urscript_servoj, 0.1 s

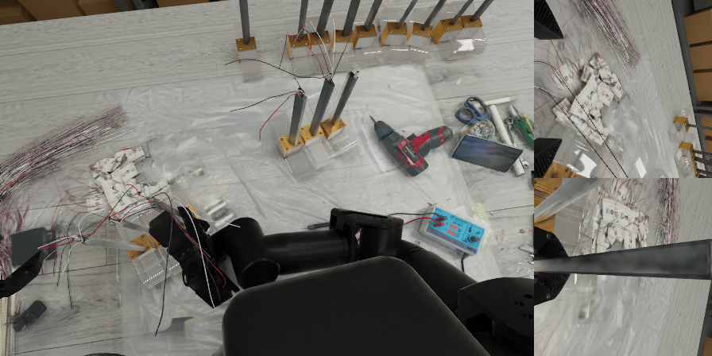R joints -32 -1 79 -109 -71 36 -80, 291 234 131, 65 37 -67, 49 -87 0, 13. L joints 18 22 66 -109 -5 26 -95, 270 546 199, 70 -40 -59, -50 -86 -1, 103. Camera 153 32 838, 27 -4 -96, -14 -99 0
servoj([-0.5508, -0.0123, 1.3798, -1.8944, -1.2412, 0.6324, -1.3894]) # right
rq_move(224) # right
servoj([0.3223, 0.3846, 1.1465, -1.9077, -0.0909, 0.4568, -1.6607]) # left
rq_move(0) # left

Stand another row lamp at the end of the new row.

servoj([-0.5509, -0.0123, 1.3795, -1.8991, -1.2397, 0.6303, -1.3888]) # right
rq_move(255) # right
